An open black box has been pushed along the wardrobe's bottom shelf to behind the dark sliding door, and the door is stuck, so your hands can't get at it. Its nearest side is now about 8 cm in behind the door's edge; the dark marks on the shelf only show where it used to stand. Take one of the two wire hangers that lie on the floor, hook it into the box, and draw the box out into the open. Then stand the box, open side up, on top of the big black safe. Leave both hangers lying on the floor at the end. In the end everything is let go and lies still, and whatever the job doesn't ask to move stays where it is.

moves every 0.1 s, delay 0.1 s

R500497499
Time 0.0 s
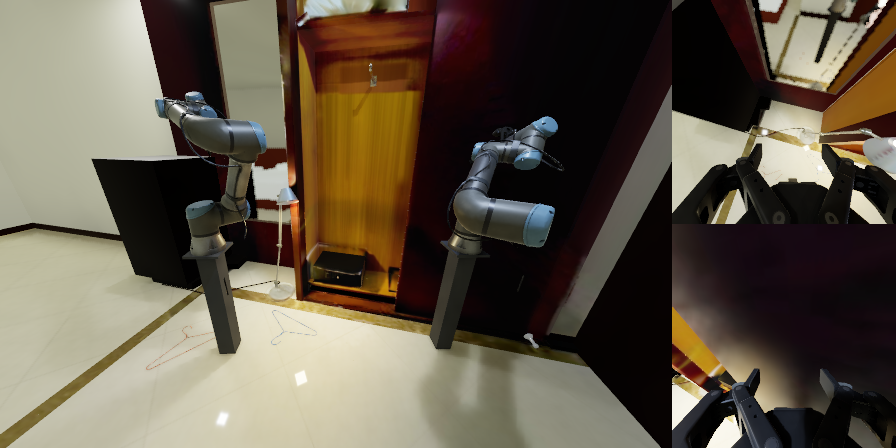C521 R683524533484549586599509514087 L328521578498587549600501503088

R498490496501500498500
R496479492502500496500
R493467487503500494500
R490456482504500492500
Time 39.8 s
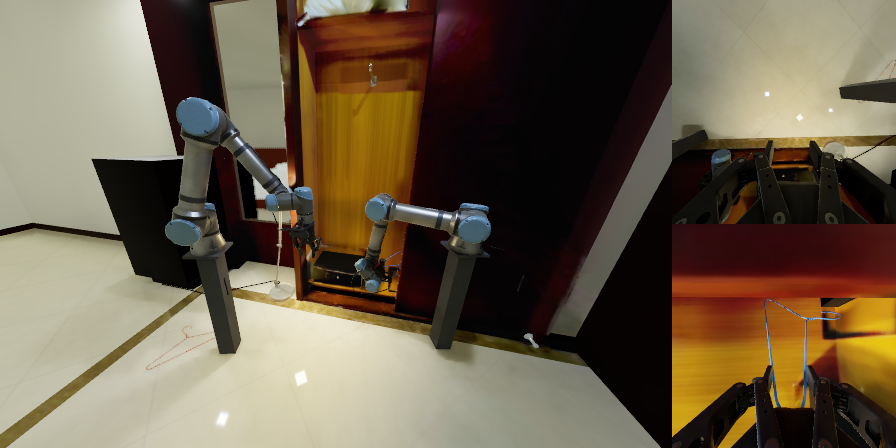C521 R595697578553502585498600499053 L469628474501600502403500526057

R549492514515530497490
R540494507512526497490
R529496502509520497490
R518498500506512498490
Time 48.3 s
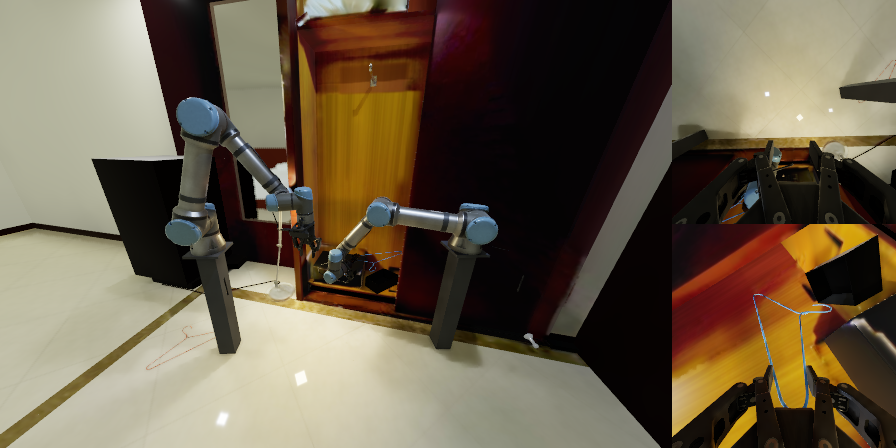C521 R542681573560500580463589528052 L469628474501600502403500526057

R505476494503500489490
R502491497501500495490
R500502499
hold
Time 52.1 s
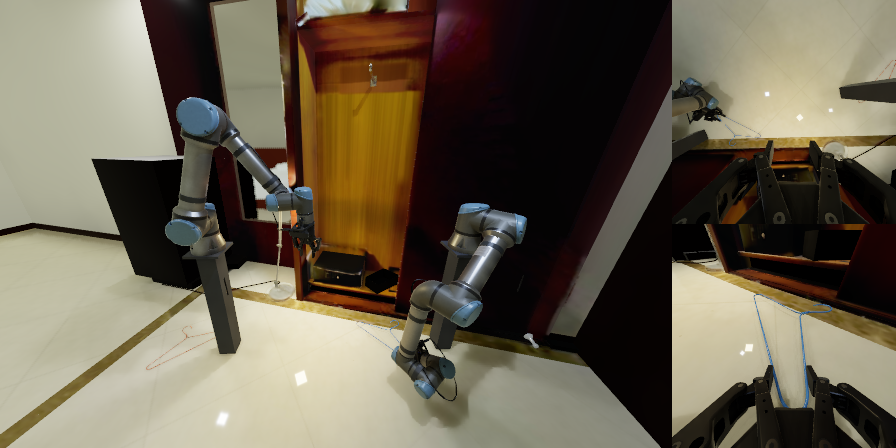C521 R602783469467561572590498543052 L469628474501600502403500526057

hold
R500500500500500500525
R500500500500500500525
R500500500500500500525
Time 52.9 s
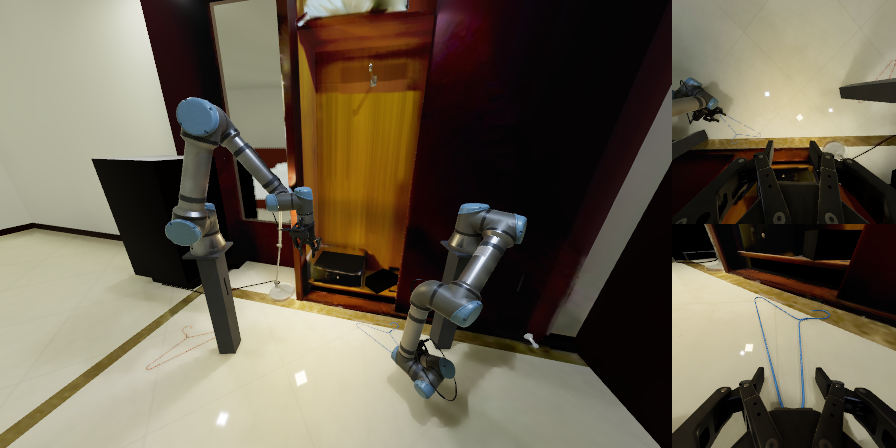C521 R602783469467561572590498543077 L469628474501600502403500526057

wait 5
R500485500
R500470500
R499453499500500500478
R499449498500500500478
R499465499500500500479
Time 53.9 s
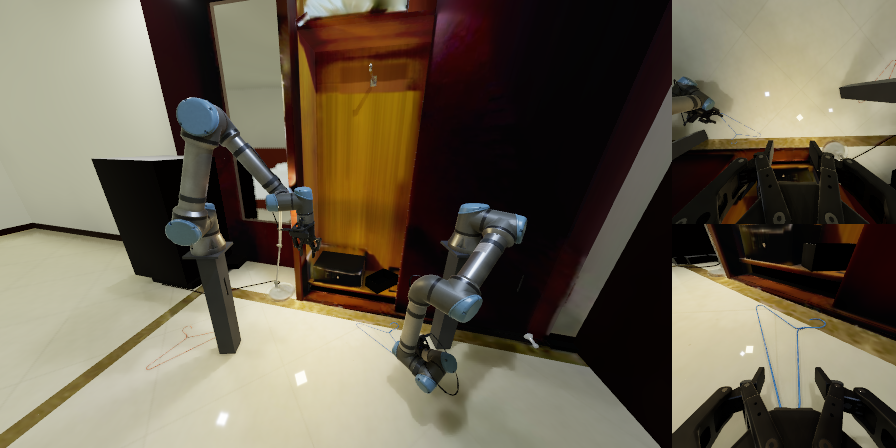C521 R603769470467561572590498543060 L469628474501600502403500526057

R499486499500500500495
hold
hold
hold
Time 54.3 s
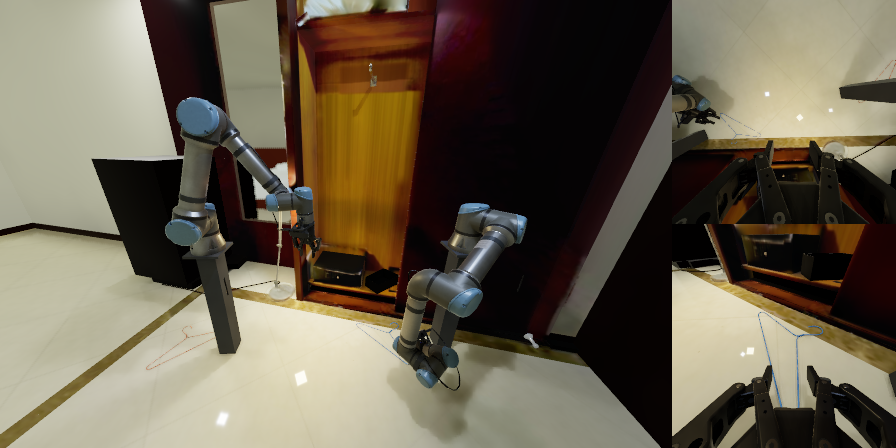C521 R602765469467561572590498543055 L469628474501600502403500526057

hold
R498500502500502500500
R492498506500505500500
R483496513499511500500
R473493522498516500500
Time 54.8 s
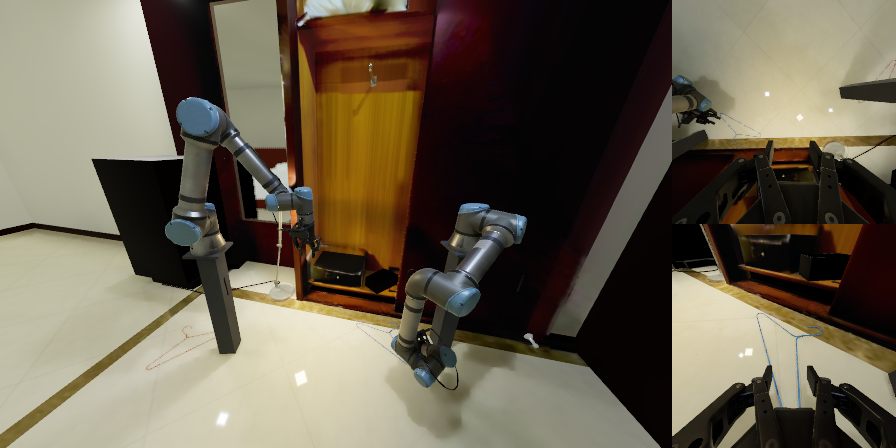C521 R600765472472561574593498538055 L469628474501600502403500526057

R464489531497521500500
R459486542497525500500
R457484553497528500500
R457481565496531501500
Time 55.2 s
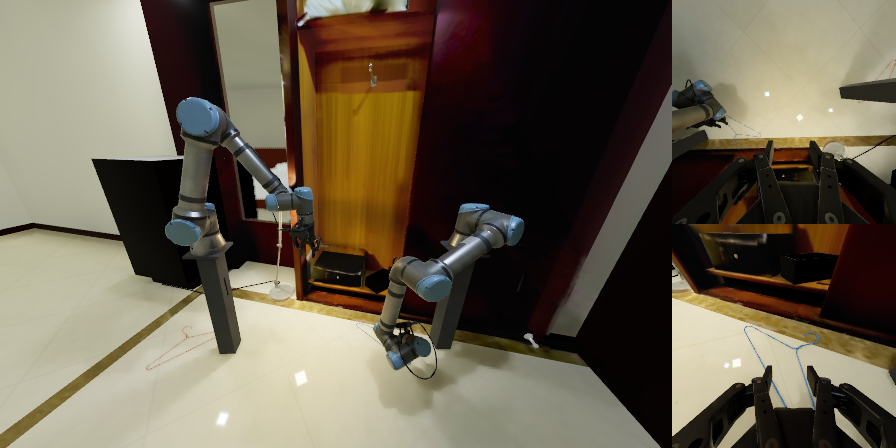C521 R587760486495564577600498508055 L469628474501600502403500526057

R461478576496532502500
R468476587496534502500
R477475594497534502500
R487474599497534502500
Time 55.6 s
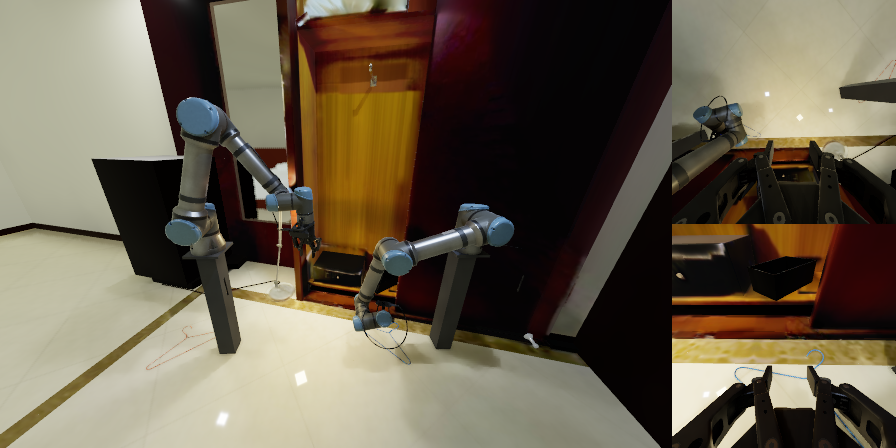C521 R575752516526567569594499466055 L469628474501600502403500526057

R497473599497532502500
R507473596497530502500
R514474589498528502500
R519477579499524503500
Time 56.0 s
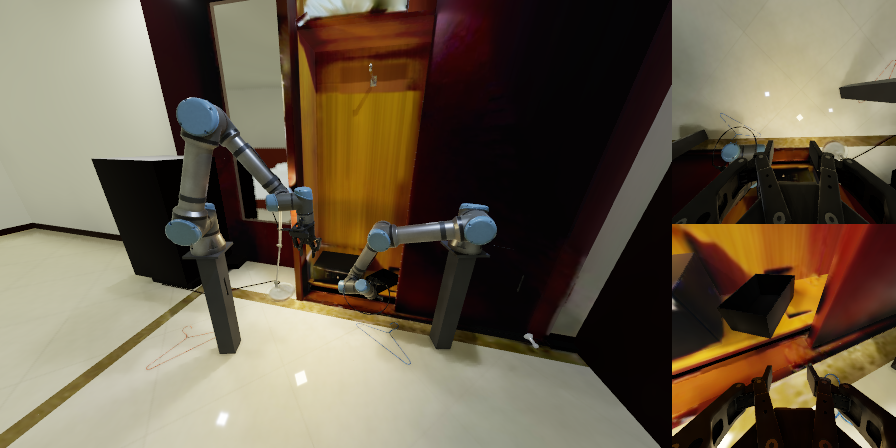C521 R576743551549570552574499433055 L469628474501600502403500526057

R520480565499520502500
R518484549499515502500
R512490530500509501500
R504495514500504501500
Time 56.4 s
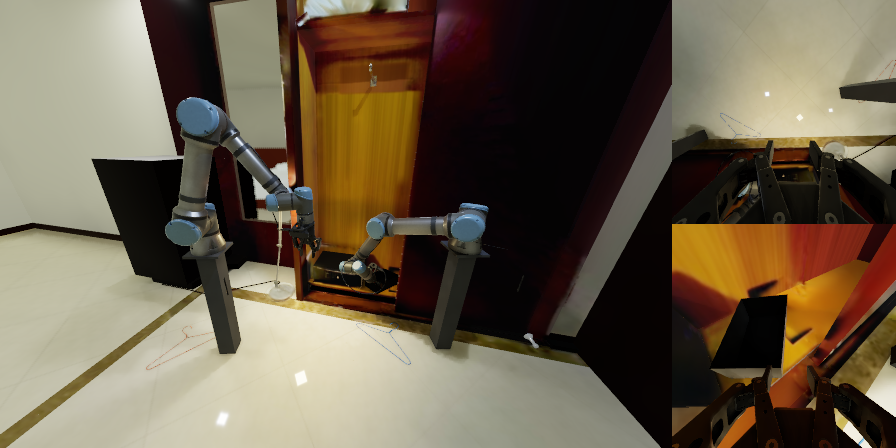C521 R583737571557572540558499419055 L469628474501600502403500526057

R500498503
hold
hold
hold
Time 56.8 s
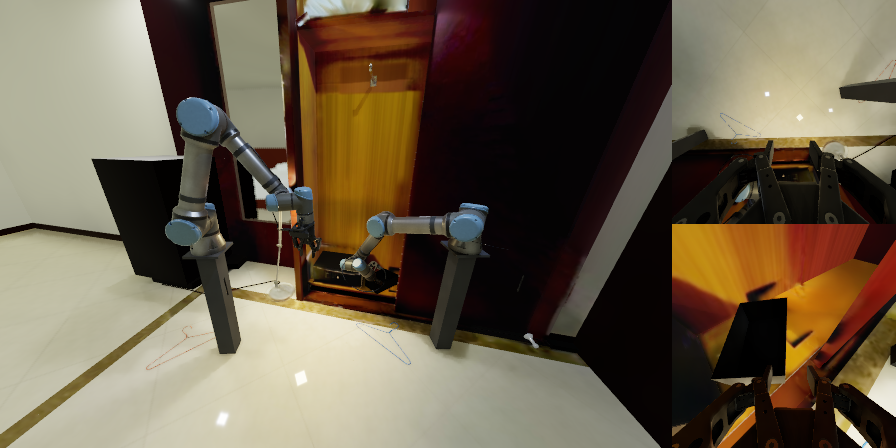C521 R583737572557572540558499418055 L469628474501600502403500526057

hold
R508511510501501500500
R525532524501504500500
R534541529500505500500
R524527517499503500500
R508508505
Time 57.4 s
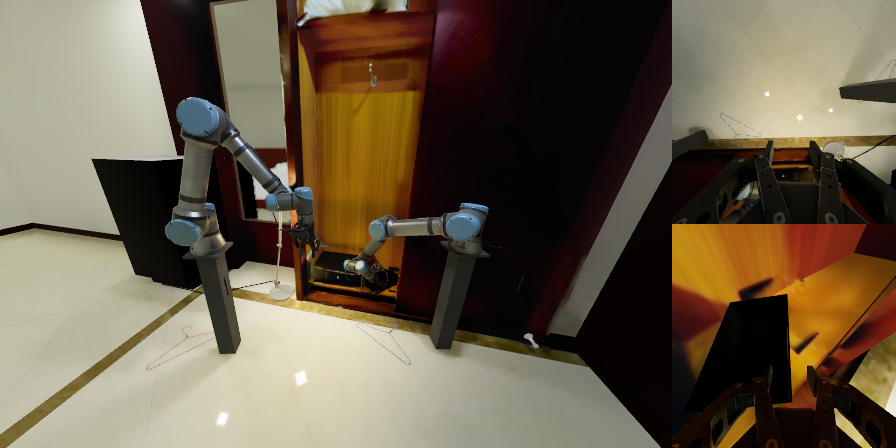C521 R592747580558572537554500416055 L469628474501600502403500526057

hold
hold
hold
R500500500500500500460
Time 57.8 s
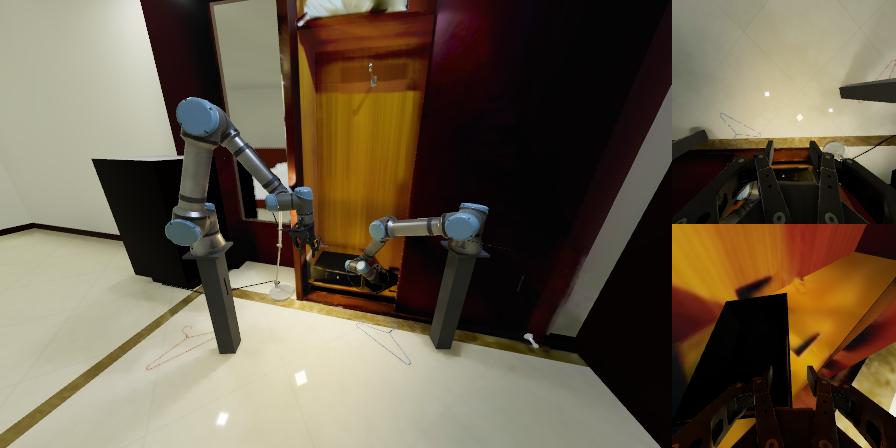C521 R592748580558572537554500416055 L469628474501600502403500526057

R500500500500500500460
R500500500500500500460
R500500500500500500463
R500500500500500500478
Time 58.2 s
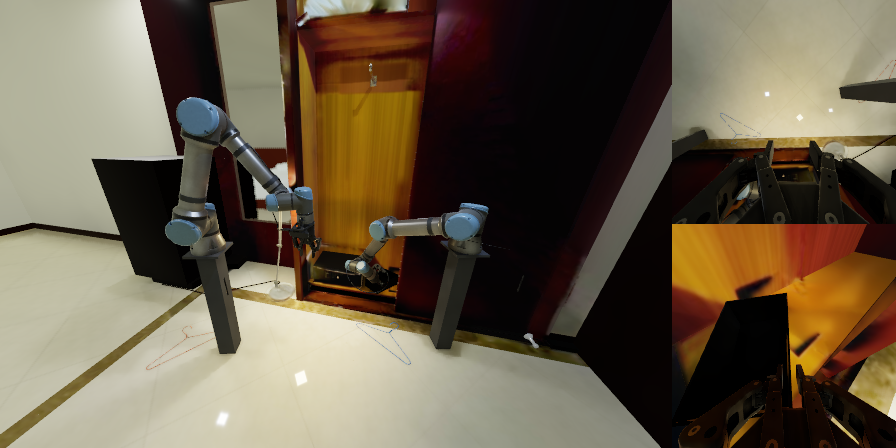C521 R592748580558572537554500416012 L469628474501600502403500526057

R500500500500500500488
hold
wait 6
R500494500
R500488500
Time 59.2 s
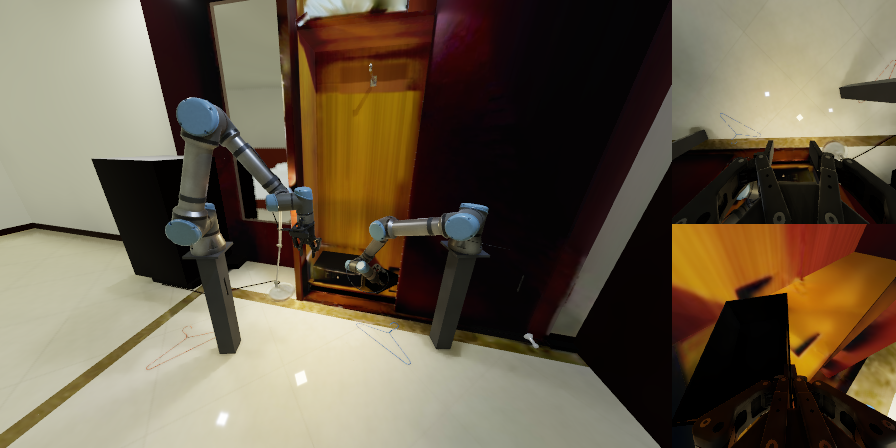C521 R592747580558572537554500416004 L469628474501600502403500526057

R499468500
R499452500
R499438501
R499437500
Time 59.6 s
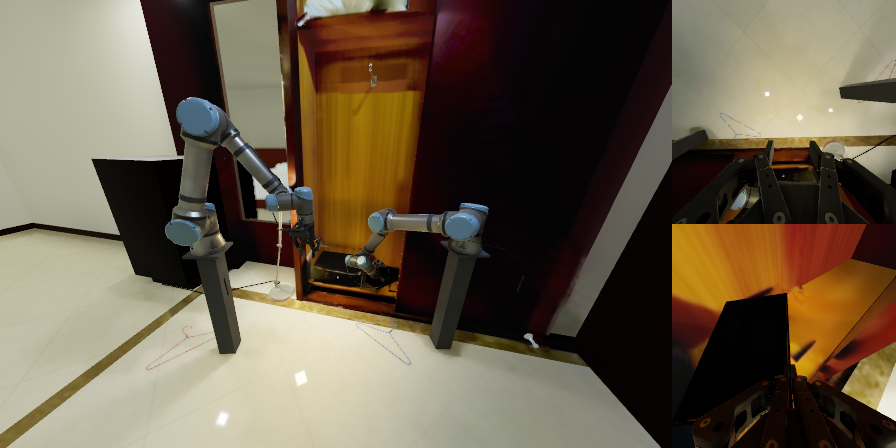C521 R592732580559572537554499416004 L469628474501600502403500526057

R498436500
R497436501
R491441502
R487447503
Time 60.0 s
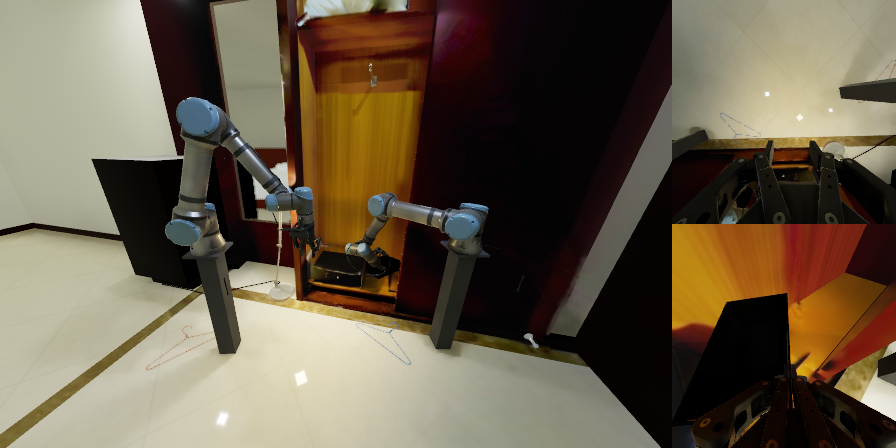C521 R591709580558572537554500416004 L469628474501600502403500526057

R482459504
R481467504
R487482502
R494492501
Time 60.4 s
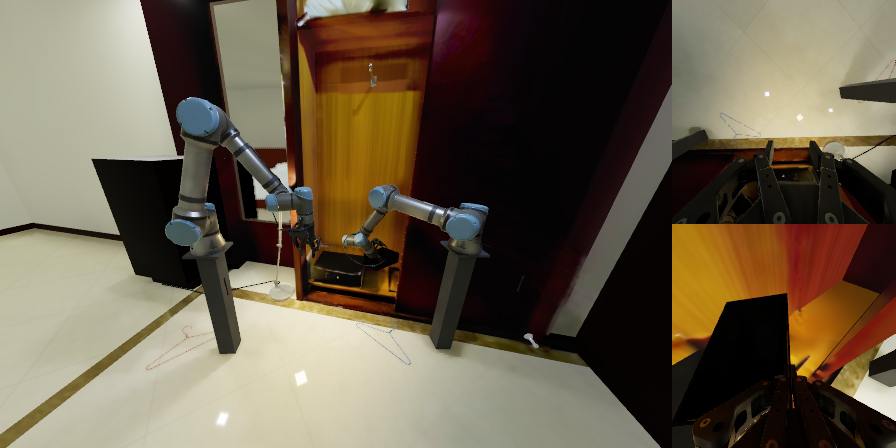C521 R585696581558572537554500416004 L469628474501600502403500526057

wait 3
R497501502500499500496
R487504509500495501496
R474509518499489501496
R461513526498484502496
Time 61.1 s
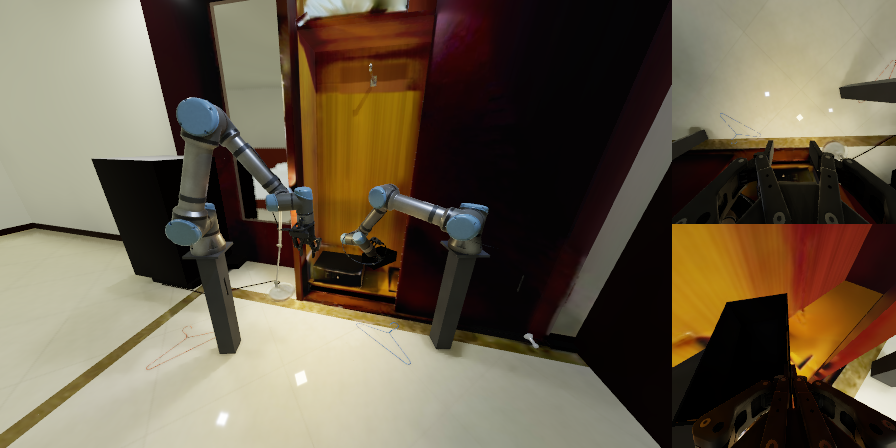C521 R580697584555573540559500419004 L469628474501600502403500526057

R452514532498480501496
R446513535499478501496
R443511536500477500496
R443507535501477500496
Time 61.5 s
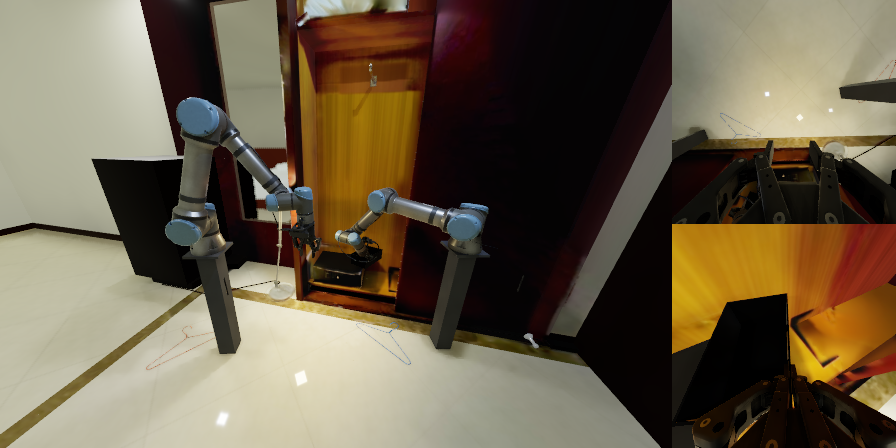C521 R561701597542574552578500437004 L469628474501600502403500526057

R446504532501478499496
R453502527502481498496
R463501521502485498496
R477500512502491499496
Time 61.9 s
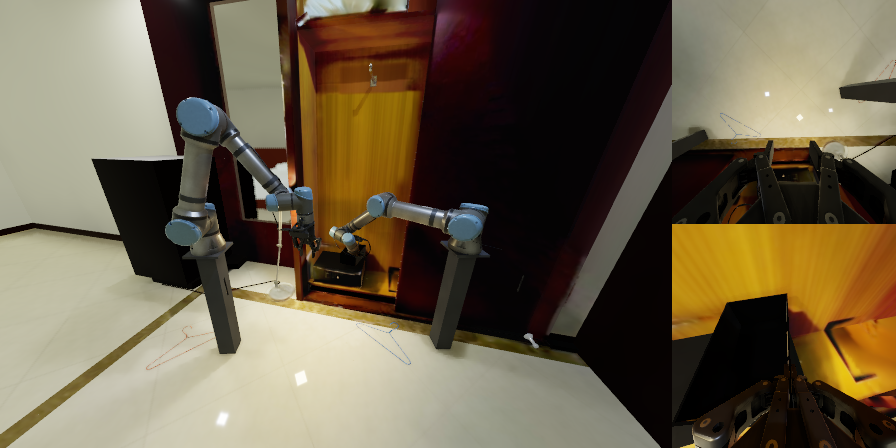C521 R543702608528573563591500459004 L469628474501600502403500526057

R491501505501496499496
R498502500
R501502499
hold
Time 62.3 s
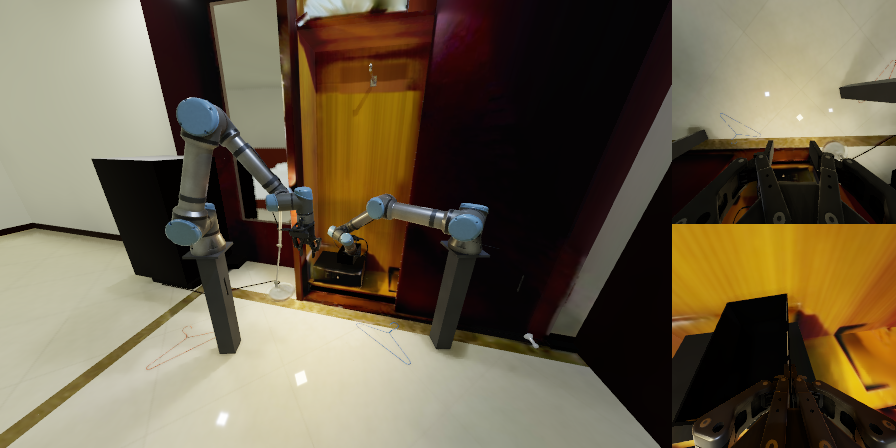C521 R540702609527572564592500462004 L469628474501600502403500526057

hold
R500509499
R500523499
R500529500
R501519500
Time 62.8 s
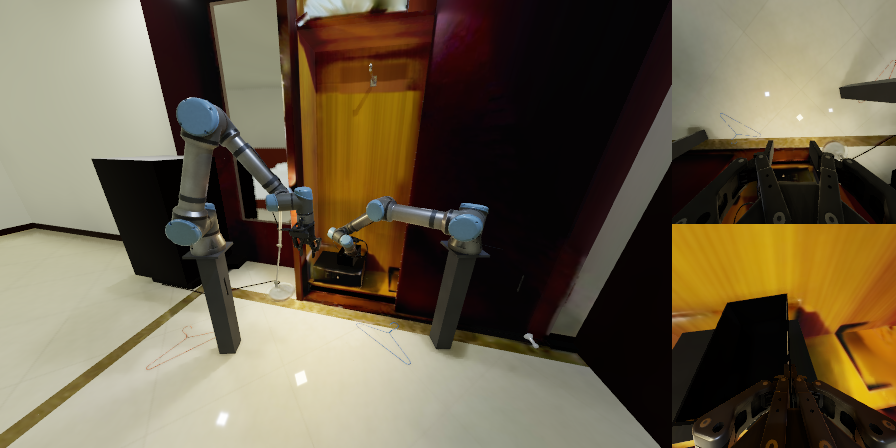C521 R540708609527572564592500462004 L469628474501600502403500526057

R501506500
hold
hold
hold
R500500500500500500536
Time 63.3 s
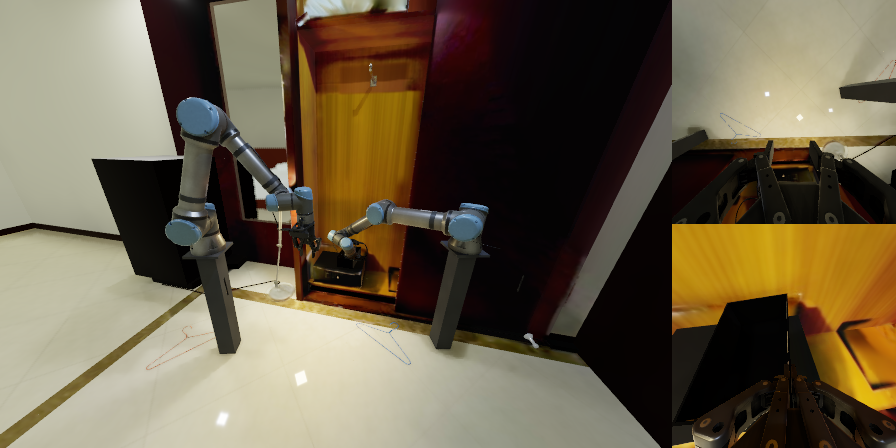C521 R540710609527572564592500462004 L469628474501600502403500526057

R500500500500500500536
R500500500500500500535
R500500500500500500522
R500500500500500500510
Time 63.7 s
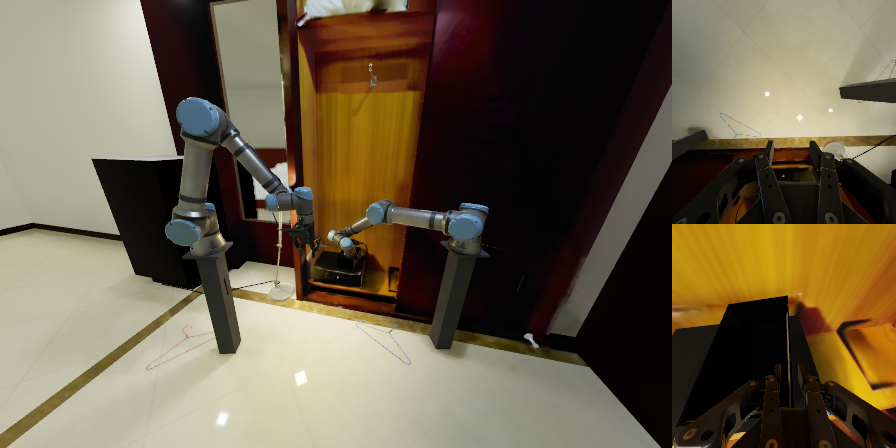C521 R541710609527572564592500462040 L469628474501600502403500526057

hold
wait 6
R496485490
R492471481
R488457472
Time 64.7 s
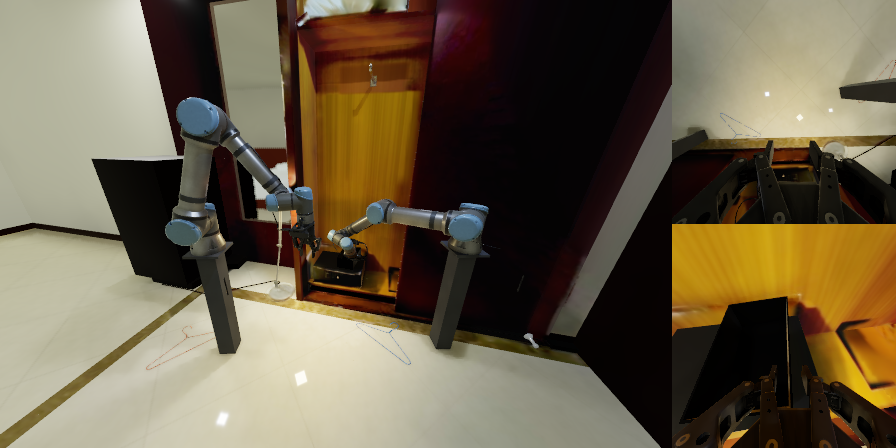C521 R540705606527572564592499462039 L469628474501600502403500526057

R487455471
R487453469
R486453469
R491470480
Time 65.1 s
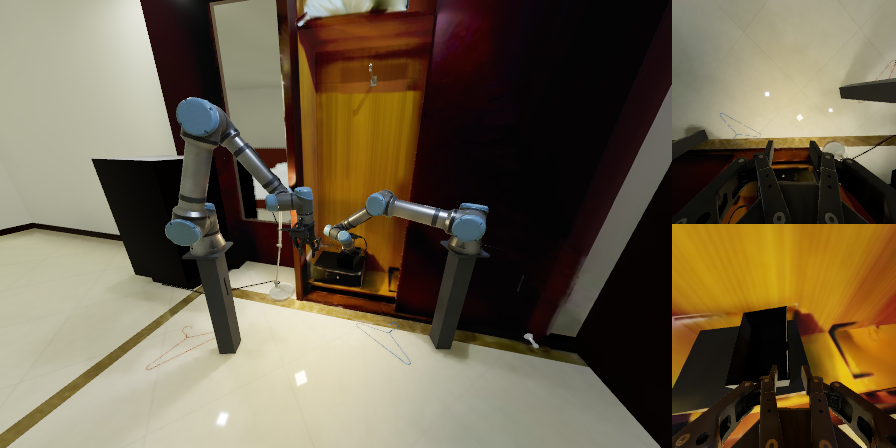C521 R535689595527572564592500462039 L469628474501600502403500526057

R496487491
hold
hold
hold
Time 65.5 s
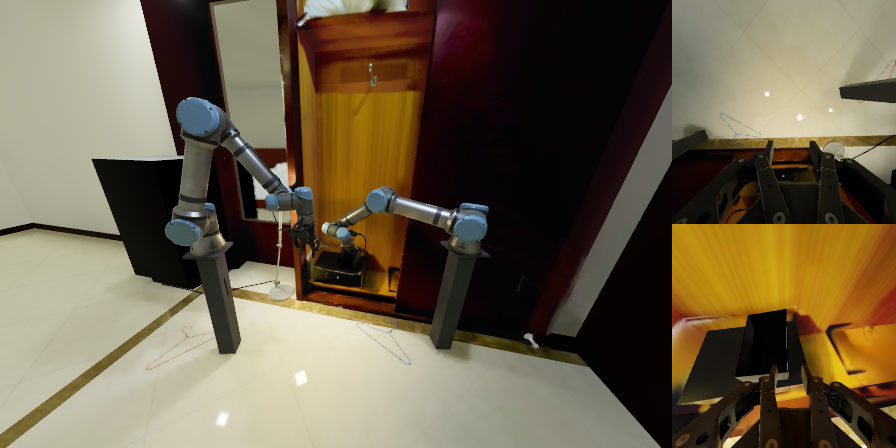C521 R534686593527572564592499462039 L469628474501600502403500526057

hold
hold
hold
hold
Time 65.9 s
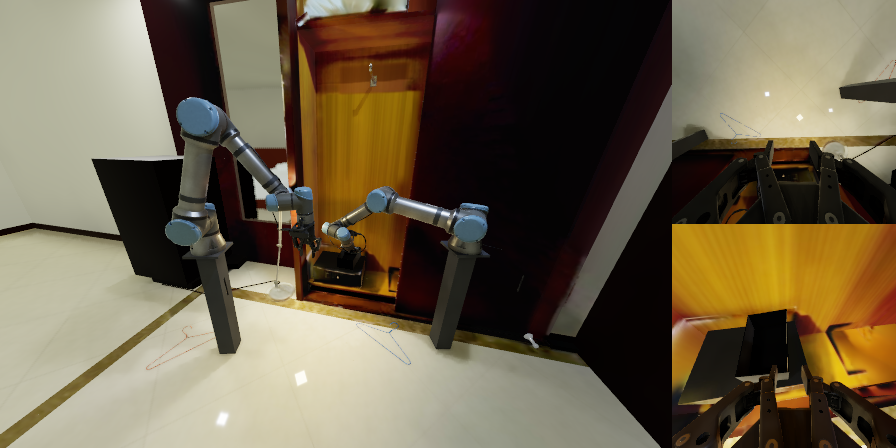C521 R534685593527572564592500462039 L469628474501600502403500526057

hold
hold
hold
hold
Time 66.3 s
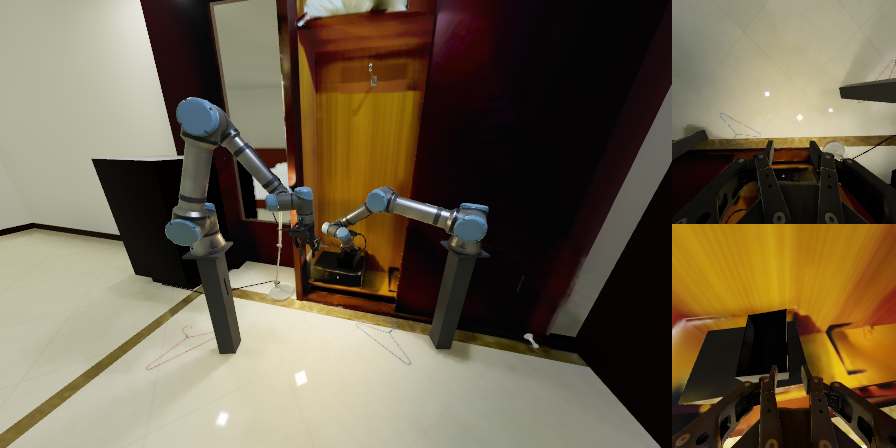C521 R534685593527572564592500462039 L469628474501600502403500526057

hold
hold
hold
hold
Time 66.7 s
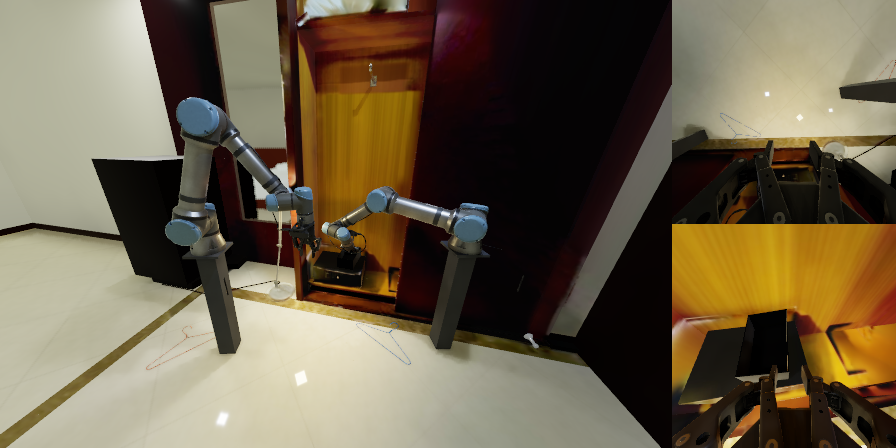C521 R534685593527572564592500462039 L469628474501600502403500526057

done
